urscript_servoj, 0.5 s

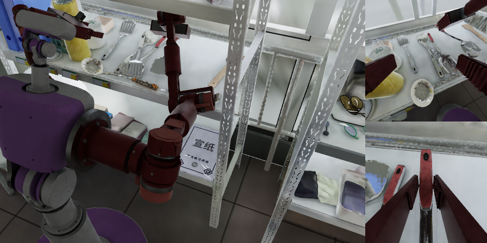R joints -5 99 68 -61 5 77 16, 885 -46 62, 71 12 -69, 17 -99 0, 23. L joints 1 99 -57 -120 -14 126 -29, 578 179 204, 78 -26 -57, -35 -94 -5, 92. Base. Head 0 46. Camera -344 -620 867, 64 28 -71, 40 -92 0
servoj([-0.0786, 1.7267, 1.1804, -1.0614, 0.0828, 1.3392, 0.2821]) # right
rq_move(193) # right
servoj([0.0106, 1.7323, -1.0016, -2.0908, -0.2493, 2.1994, -0.5001]) # left
rq_move(0) # left
set_base([0.000, 0.000, 0.0000])
set_head([-0.0002, 0.7977])

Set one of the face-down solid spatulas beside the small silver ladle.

servoj([-0.0992, 1.7388, 1.2022, -1.0909, -0.0414, 1.4314, 0.3670]) # right
rq_move(255) # right
set_base([0.000, 0.000, 0.0001])
set_head([0.0001, 0.7964])
